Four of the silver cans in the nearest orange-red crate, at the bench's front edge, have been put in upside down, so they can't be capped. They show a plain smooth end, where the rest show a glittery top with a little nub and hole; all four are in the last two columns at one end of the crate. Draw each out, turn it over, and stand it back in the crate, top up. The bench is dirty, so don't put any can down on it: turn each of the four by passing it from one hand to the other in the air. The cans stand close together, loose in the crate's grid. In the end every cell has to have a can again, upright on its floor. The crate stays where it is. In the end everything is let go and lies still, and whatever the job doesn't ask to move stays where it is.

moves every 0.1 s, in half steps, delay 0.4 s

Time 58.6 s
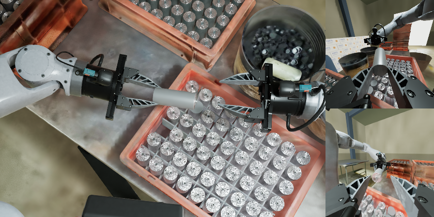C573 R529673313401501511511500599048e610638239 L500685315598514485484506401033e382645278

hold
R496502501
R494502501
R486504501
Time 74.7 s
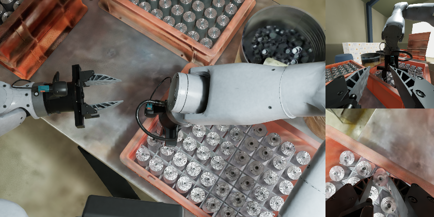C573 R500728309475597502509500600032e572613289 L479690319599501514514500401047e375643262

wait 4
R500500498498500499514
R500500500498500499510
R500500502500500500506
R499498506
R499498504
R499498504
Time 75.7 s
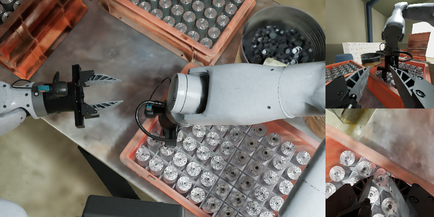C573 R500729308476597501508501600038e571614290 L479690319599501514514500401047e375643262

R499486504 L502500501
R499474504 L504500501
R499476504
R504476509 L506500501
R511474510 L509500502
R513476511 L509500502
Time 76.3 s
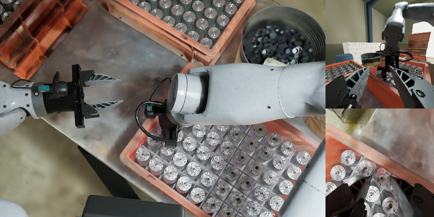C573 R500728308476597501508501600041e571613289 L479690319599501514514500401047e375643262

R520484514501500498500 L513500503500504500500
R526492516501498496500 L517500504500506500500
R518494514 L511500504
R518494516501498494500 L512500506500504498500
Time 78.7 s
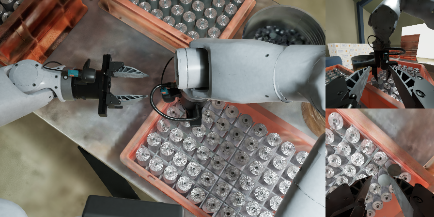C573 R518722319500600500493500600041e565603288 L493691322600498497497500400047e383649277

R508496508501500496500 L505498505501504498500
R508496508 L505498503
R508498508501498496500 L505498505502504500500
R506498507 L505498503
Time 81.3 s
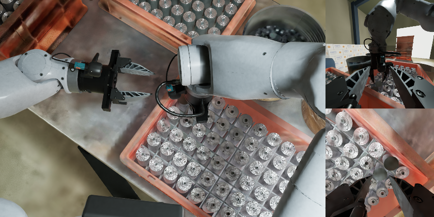C573 R523724322504600501491500600041e563603289 L496691323599496489489500401047e387651283

R500510498
R500510498
R500510498
R498510499
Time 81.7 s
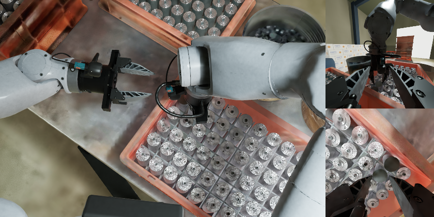C573 R523725322504600501491500600041e563604289 L496691323599496489489500401047e387651283

R498510499
R499510496
R499508496
R500504498
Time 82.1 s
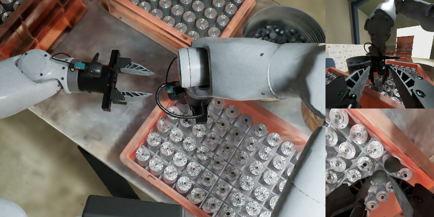C573 R523727322504600501491500600041e563605290 L496691323599496489489500401047e387651283

hold
hold
hold
hold
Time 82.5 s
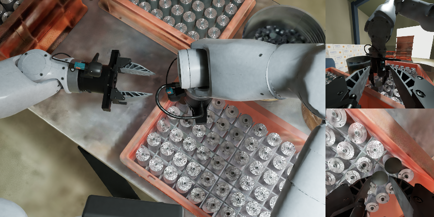C573 R523728322504600501491500600041e562606290 L496691323599496489489500401047e387651283

hold
R500502498498500500480
R500502498498500500480
R500500500500500500489
R500500500500500500490
R500500500500500500490
R500500500500500500490
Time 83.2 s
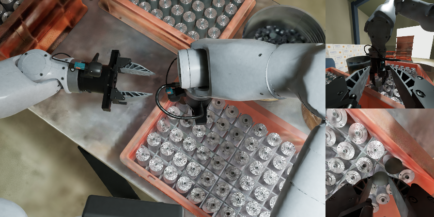C573 R523728322504600500491500600032e562606290 L496691323599496489489500401047e387651283

R500490500
R500480500
R499450502
R499428502
R497402505
R499386504
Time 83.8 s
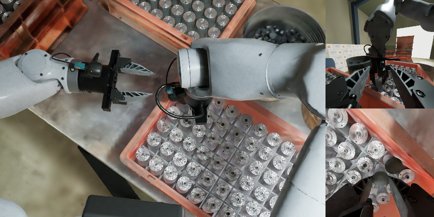C573 R523727322504600499491501600032e562605290 L496691323599496489489500401047e387651283

R497380507505500503490
R498384509506502507490
R497420507503502522490
R497456507504504536490
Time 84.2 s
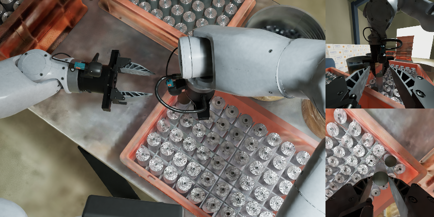C573 R523713321504600498491502600032e564597284 L496691323599496489489500401047e387651283

R502478500501506541490
R500482498501506541490
R500484500501506539490
R500486500501506539490
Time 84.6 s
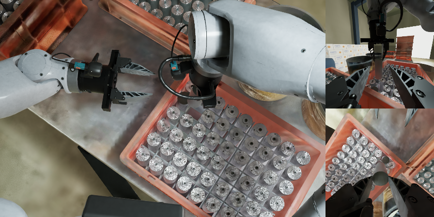C573 R522695322494600500491500600032e570589274 L496691323599496489489500401047e387651283

R502486500499506541490
R501488498499506541490e564556465
R502488500499508541490
R500486500499508541490
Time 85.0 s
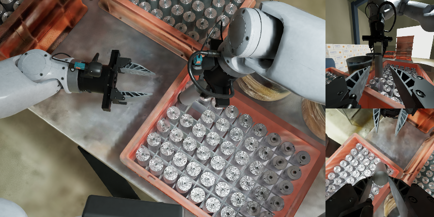C573 R521691322466594501494497600032e584595267 L496691323599496489489500401047e387651283

R502488500499506541490
R504490499499506539490
R504490501499508539490
R504490501499508541490
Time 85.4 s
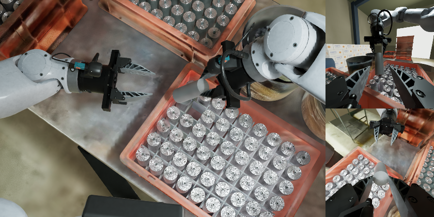C573 R521689321441581502498496600032e596604260 L496691323599496489489500401047e387651283

R504492499499506539490
R504492499499506539490
R504490499499506539490
R506494499499506539490
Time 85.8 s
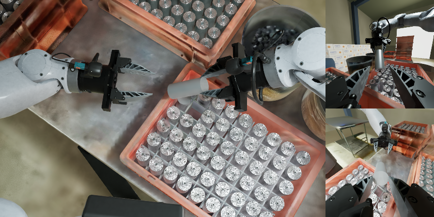C573 R521686321421561505503496600032e602614256 L496691323599496489489500401047e387651283

R504494501499506539490
R504494499498506537490
R507494496498504535490
R509490496498504535490
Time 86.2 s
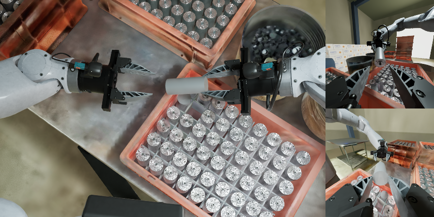C573 R521683321407536507507497600032e605622254 L496691323599496489489500401047e387651283

R506498499499504521490
R500504498
hold
R499496502
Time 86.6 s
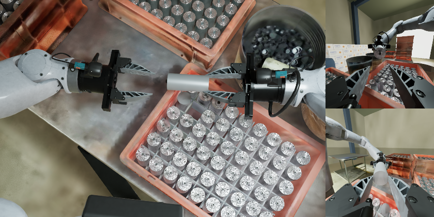C573 R522680320401509510510499599032e606628255 L496691323599496489489500401047e387651283

R499496502
hold
hold
hold
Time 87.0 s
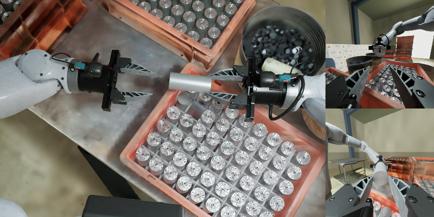C573 R523681320401503511512501599032e606630256 L496691323599496489489500401047e387651283

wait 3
L504498501
L506494501
L514488499
L520482497
L526478496
L528476496502502501500
L528476496
L528474496
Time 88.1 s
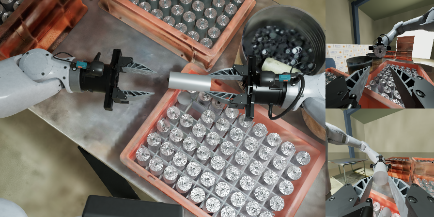C573 R523680320401503512512500599032e606630256 L498690323599496489489499401047e387651283

L530476495
L532474495
L519484495
L507492496
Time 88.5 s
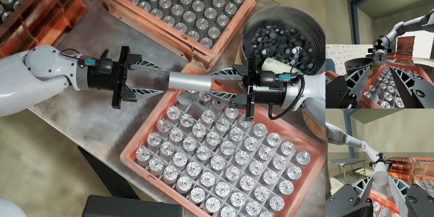C573 R523680320401503512512500599032e606630256 L503686323599497489489500401047e388650284

hold
hold
L500500498500500500472
L500500498500500500473
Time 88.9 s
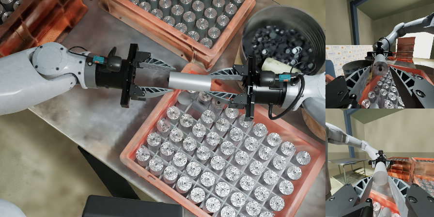C573 R523680320401503512512500599032e606630256 L507682322599497488488500401047e389649286

L500500500500500500484
L500500500500500500488
L500500500500500500488
L500500500500500500488
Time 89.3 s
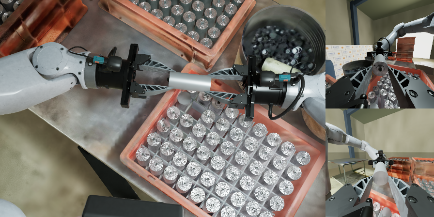C573 R523680320401503512512500599032e606630256 L508682322599497488488500401034e389649286

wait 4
R500500500500500500518
R500500500500500500518
R500500500500500498512
hold
hold
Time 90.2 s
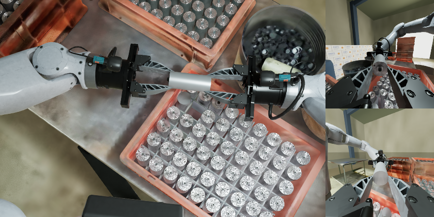C573 R523680320401503512512500599034e606630256 L508682322599497488488500401033e389649286

hold
hold
R504502499
R508500498
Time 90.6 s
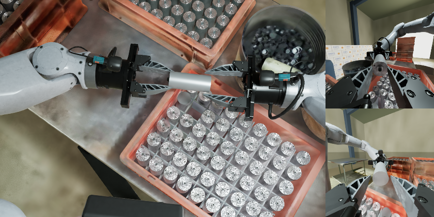C573 R522680321401504511512500599048e606630256 L508682322599497488488500401033e389649286

R514500497
R518500500
R525500502 L502500500500500502490
R527500502 L504502499503502503490
R530500503 L512504499508506508490
R530500503 L520508499511510512490
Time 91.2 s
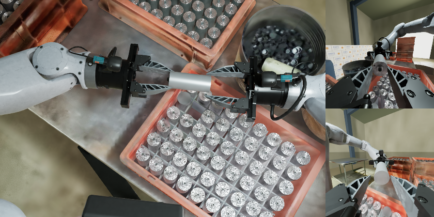C573 R524680320401504511511500599048e606630255 L508682322599497488488500401033e389649286

R528500504 L523508501516514517490
R526498504501500498500 L525510500519518520490
R524498505503498495500 L523506501521518522490
R522496507504498493500 L523508501523520521490
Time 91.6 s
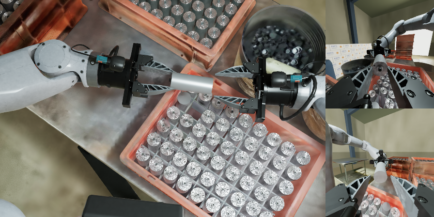C573 R529680320401504511511501599048e607630254 L509683322599502485485503401033e390648287

R520498508506498490500 L521508501523520521490
R520496508508496490500 L521508501521518522490
R520496508507496488500 L518508500521518522490
R518496508505496486500 L516508500522520524490
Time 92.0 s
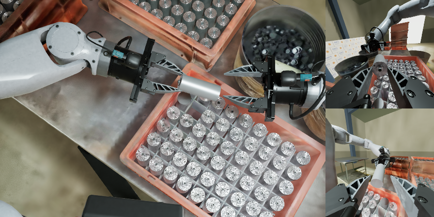C573 R533680320401506510510500600048e607630253 L513685322595519475472513405033e395645293

R518494508506496488500 L517508502522520524490
R518494508507496488500 L519508502521518522490
R512496506504496493500 L512506499513510513490
R510496506504496493500 L510506500511512512490
